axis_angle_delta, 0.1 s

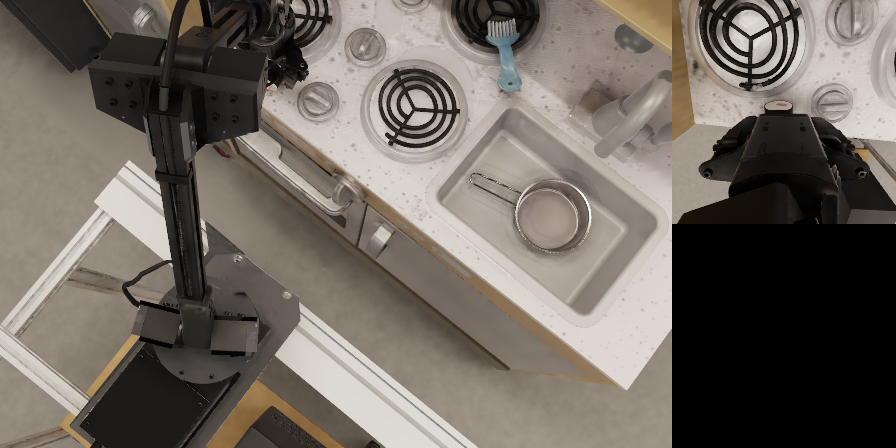R 277 154 59, -1 1 -100, 7 -100 -1, 50. Camera 66 -104 842, 13 10 -99, 61 -79 0

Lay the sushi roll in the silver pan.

position: -0.1 0.3 -0.7; rotation: -0.01 0.03 1.00 1.6; gripper: 5.1
